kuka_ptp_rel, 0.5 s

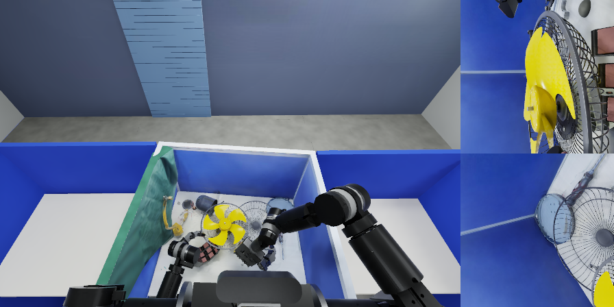R joints 11 116 115 77 -38 15 -78, 355 -119 275, -14 -64 -76, 71 47 -53, 117, tips -36 85 166, 68 210 226, 63 236 201, 62 257 170. L joints 77 116 -76 -81 11 88 -142, 449 192 114, 93 3 -38, 22 76 61, 59, tips -26 -97 157, -15 -162 173, -21 -184 148, -29 -195 116. Camera -48 48 1421, 66 1 -75, 1 -100 -1

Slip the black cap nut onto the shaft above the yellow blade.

R: PTP_REL {A1 -14.74, A2 -3.99, A3 10.54, A4 -13.10, A5 -24.14, A6 23.66, A7 -25.35}
R: GRIP(116.9)
R: SET_thumb({thumb_x 0.3, thumb_y -0.4, thumb_z 1.0})
R: SET_index({index_x 1.0, index_y 0.2, index_z 0.1})
R: SET_middle({middle_x 0.9, middle_y 0.3, middle_z 0.2})
L: GRIP(57.8)
